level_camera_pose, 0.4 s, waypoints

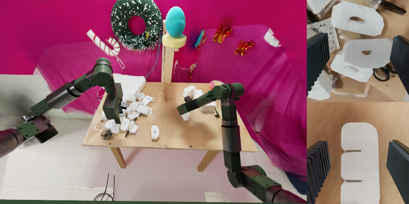R 171 556 481, -22 86 46, 90 -1 44, 48. L -170 518 404, 0 100 0, 0 0 -100, 56. Base. Head 0 46. Camera 608, 0 72 70, 100 0 0
R543639370478586546590499544048 L458630351500600500500500400056 B500500500 E500500

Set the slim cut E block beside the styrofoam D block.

R543643370478586545590499544048
